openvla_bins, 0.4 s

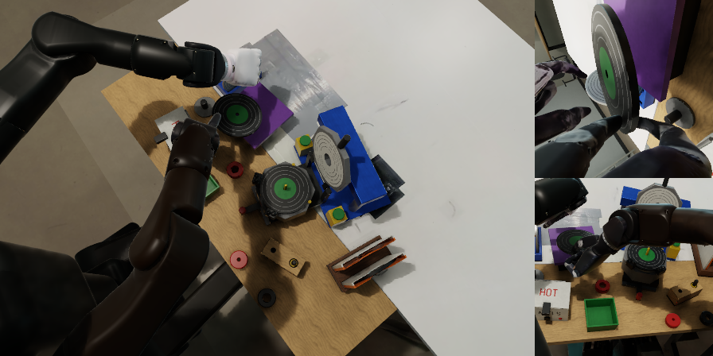R -117 -144 856, 35 -62 70, -42 57 71, 8, tips -19 92 178, -20 122 189, -27 87 128, -44 92 126, -64 97 121. L -72 -244 878, -34 -22 91, 94 0 35, 45, tips -2 96 165, -4 162 168, 13 111 115, 30 104 112, 46 110 111. Camera 917, -1 -27 -96

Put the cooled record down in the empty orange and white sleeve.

127 129 129 128 128 128 0 128 128 128 128 128 128 128 128 128 128 128 128 128 128 128 128 128 128 128 128 128 139 128 128 128 128 128 128 128 128 128 128 128 128 128 128 128
